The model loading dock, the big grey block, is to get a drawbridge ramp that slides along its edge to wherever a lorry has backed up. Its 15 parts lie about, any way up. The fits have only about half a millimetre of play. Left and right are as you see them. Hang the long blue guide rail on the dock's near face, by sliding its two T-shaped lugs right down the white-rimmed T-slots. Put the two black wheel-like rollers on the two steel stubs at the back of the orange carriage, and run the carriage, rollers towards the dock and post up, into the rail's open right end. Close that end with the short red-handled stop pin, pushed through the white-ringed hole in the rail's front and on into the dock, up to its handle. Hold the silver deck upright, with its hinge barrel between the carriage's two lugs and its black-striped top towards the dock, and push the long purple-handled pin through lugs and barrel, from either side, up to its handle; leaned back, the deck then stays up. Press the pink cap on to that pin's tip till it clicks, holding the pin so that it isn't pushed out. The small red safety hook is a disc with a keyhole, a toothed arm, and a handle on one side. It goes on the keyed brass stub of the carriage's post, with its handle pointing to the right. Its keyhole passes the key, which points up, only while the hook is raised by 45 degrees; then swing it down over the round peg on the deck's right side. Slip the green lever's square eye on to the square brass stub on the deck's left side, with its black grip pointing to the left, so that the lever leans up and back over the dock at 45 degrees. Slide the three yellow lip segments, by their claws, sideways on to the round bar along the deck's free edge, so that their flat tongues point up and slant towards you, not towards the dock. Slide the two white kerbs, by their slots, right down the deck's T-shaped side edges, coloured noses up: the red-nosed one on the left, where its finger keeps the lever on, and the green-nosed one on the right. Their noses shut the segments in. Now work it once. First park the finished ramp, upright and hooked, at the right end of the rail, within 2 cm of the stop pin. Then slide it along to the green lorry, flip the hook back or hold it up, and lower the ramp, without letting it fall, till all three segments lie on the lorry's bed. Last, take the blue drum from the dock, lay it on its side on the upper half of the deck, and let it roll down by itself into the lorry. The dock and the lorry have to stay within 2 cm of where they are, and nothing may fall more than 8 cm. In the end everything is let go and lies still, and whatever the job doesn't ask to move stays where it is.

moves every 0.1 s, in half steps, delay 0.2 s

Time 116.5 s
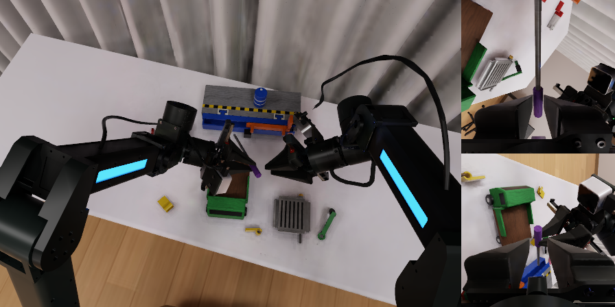C567 R522650306420560496440422518021 L516658310594532487534422553012

R561492479523506480500 L413518514498494511490
R582494471535510467500 L407522513496482533490
R596496468543514457500 L409524513496472554490
R610496465546520451500 L407532513491470571490
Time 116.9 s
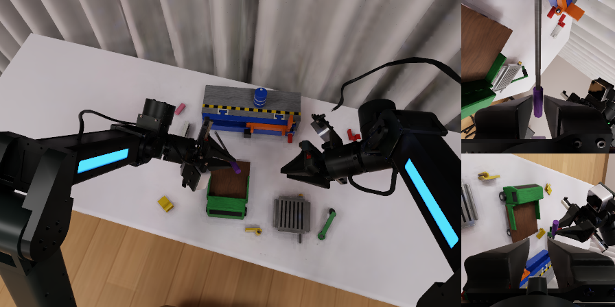C567 R531647302426567504434426513021 L503660313593536491535424555012

R616496466547522449500 L403544514486472576490
R620496466545526447500 L398548511478480577490
R620494466545530445500 L396546509476488578490
R618490466542532443500 L395552505467498575490
